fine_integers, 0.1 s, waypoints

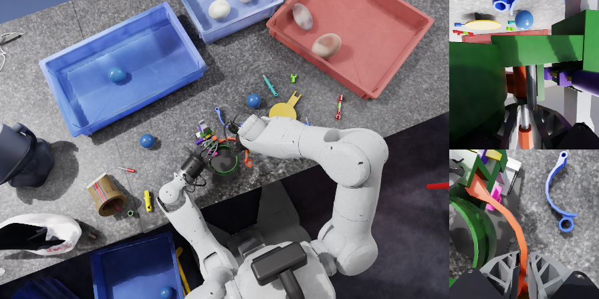R 435 -108 166, 21 7 -98, 44 -90 3, 7. L 479 -14 190, 46 -89 2, 88 46 8, 7. Camera 191 77 1257, 22 -10 -97, -41 -91 0
43511,-10844,16604,-30195,-7144,-3392,698,47914,-1397,18975,8863,13428,-7947,736

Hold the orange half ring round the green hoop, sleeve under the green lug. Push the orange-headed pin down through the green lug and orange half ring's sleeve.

43399,-10886,16620,-30073,-7283,-3437,0,47842,-1126,17947,8311,12816,-8335,0
